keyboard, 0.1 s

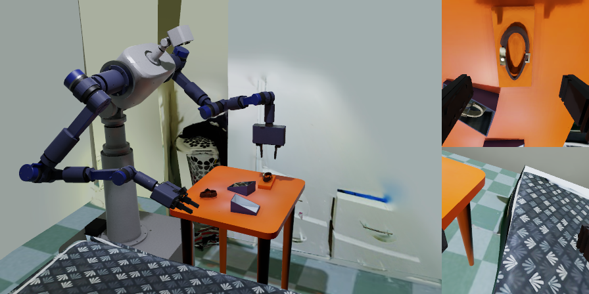R -106 749 1384, 87 39 -30, -21 -26 -94, 82. L 226 713 1834, 2 100 -2, 95 -2 -32, 58. Camera 858, 0 34 94, 100 0 0

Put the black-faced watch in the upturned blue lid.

R> d10 f6 w16 i3 j1
